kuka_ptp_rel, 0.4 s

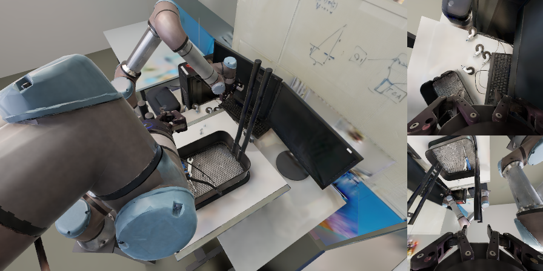R joints 56 -92 60 -2 -57 -159, 313 -197 590, -27 85 -46, -95 -30 0, 55. L joints 100 -48 102 -146 -91 53, 595 553 -95, 5 -1 -100, 68 73 2, 80. Camera 438 -502 941, -1 58 -81, 100 2 0

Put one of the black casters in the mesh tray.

R: GRIP(54.8)
L: PTP_REL {A1 6.29, A2 9.11, A3 -0.72, A4 -7.65, A5 0.53, A6 4.84}
